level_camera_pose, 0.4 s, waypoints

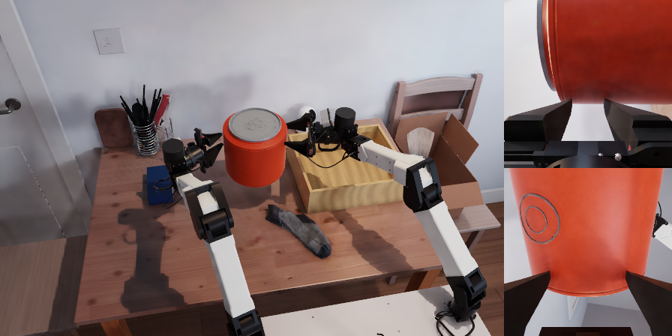R 112 859 1042, -100 1 3, -3 0 -100, 88. L -103 871 1027, 71 0 70, 1 100 -1, 40. Camera 1113, 0 69 72, 100 0 0
R528715510400501503497500400088 L474718507571500570501600499040

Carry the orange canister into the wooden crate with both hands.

R531702499400499495505502400088 L490707502583499555499600503037
